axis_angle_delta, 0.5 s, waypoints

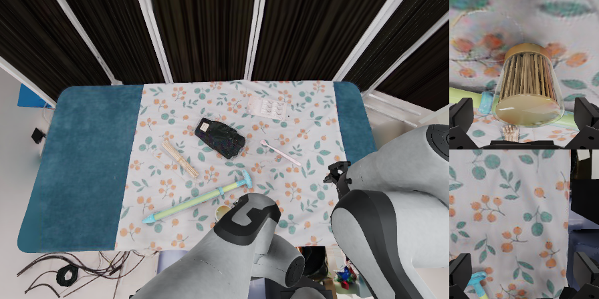R 321 -252 292, -5 1 -100, -100 1 5, 85. L 305 12 68, 43 42 -80, -70 71 -1, 85. Camera 242 34 859, 36 -2 -93, -2 -100 2

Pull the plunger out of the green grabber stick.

right position: 0.3 0.5 -0.5; rotation: 0.01 -0.03 1.00 0.4
left position: -0.7 1.1 5.4; rotation: -0.55 0.49 0.68 11.7; gripper: 7.9
